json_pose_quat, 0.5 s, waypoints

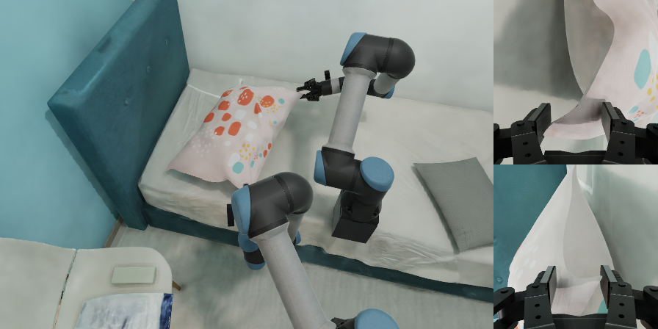R 308 -863 558, 94 15 -31, -30 -6 -95, 39. L 449 -241 517, 25 -90 -37, 10 -35 93, 46. Camera 275 479 1679, 14 -59 -80, -97 -23 0
{"right": {"position": [0.308, -0.863, 0.558], "rotation": [0.447, -0.617, 0.522, -0.383], "gripper": 0.039}, "left": {"position": [0.449, -0.241, 0.517], "rotation": [0.558, 0.819, 0.114, 0.076], "gripper": 0.046}}

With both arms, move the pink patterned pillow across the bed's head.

{"right": {"position": [0.344, -0.885, 0.553], "rotation": [0.457, -0.630, 0.508, -0.369], "gripper": 0.002}, "left": {"position": [0.457, -0.258, 0.517], "rotation": [0.553, 0.818, 0.131, 0.089], "gripper": 0.009}}
